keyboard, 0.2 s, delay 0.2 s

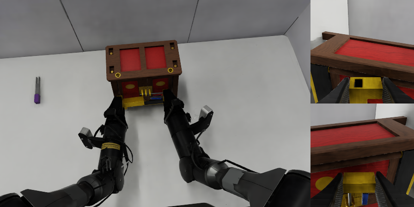R 41 628 270, -27 23 93, 3 97 -23, 35. L -103 630 247, 3 24 97, -4 -97 24, 36. Camera 760, 0 93 37, 100 -1 0

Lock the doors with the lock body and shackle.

R> a5 x35 L> x36
